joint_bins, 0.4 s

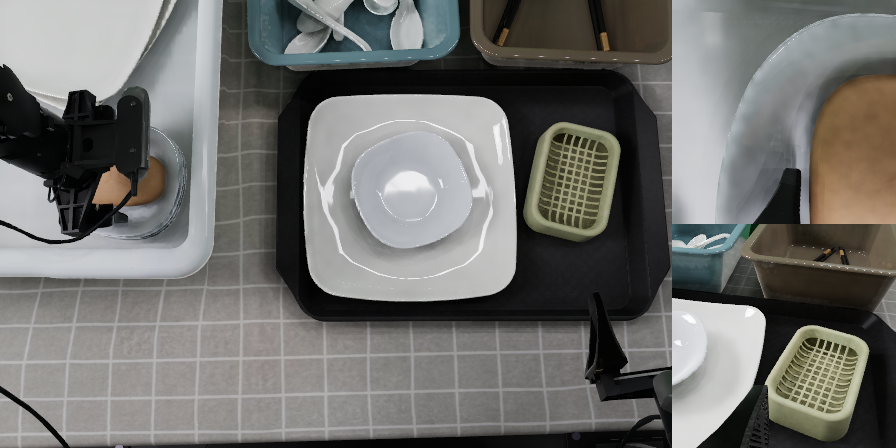R joints 5 0 -1 -1 22 -1, 175 -281 154, 95 9 -30, 11 -99 5, 100. L joints -3 104 -66 -15 59 96, 323 242 55, -3 -21 -98, -100 -1 4, 72. Camera 133 11 782, 19 0 -98, -3 -100 0

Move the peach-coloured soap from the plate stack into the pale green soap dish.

128 128 128 128 128 128 255 127 128 129 128 126 129 170
